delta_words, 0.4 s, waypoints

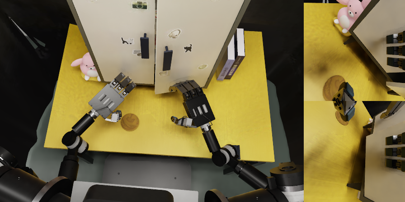R 116 1170 403, -36 92 16, -24 8 -97, 112, tips -110 -43 143, -157 -168 130, -132 -190 130, -105 -208 123. L -155 1190 444, -9 96 27, 10 -26 96, 114, tips -112 41 144, -161 174 130, -137 198 129, -106 210 121. Camera 1382, 0 94 35, 100 0 0

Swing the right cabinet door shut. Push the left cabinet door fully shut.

R left 7 down 1 away 11 tipnear 1 close 1t500500500i500500500m500500501r500499501 L right 11 down 2 away 3 ccw 2 tipright 2t500500500i500499500m500500500r503496498
